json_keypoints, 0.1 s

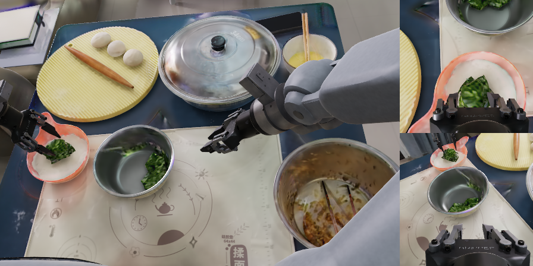R 420 -111 182, 18 66 -73, 90 -41 -15, 34. L 498 307 79, 4 -34 -94, -100 3 -6, 53. Camera -7 -197 856, 55 13 -82, 4 -99 -13
{"right": {"points": [398.2, -190.0, 269.5, 395.2, -99.4, 186.2, 444.1, -121.8, 177.9]}, "left": {"points": [492.7, 348.5, 191.9, 461.6, 308.3, 77.3, 534.2, 306.3, 81.3]}}

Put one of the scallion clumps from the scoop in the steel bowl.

{"right": {"points": [397.9, -190.0, 269.4, 394.9, -99.4, 186.1, 443.9, -121.9, 177.8]}, "left": {"points": [492.9, 349.2, 189.3, 464.2, 309.0, 74.8, 531.7, 307.2, 78.5]}}
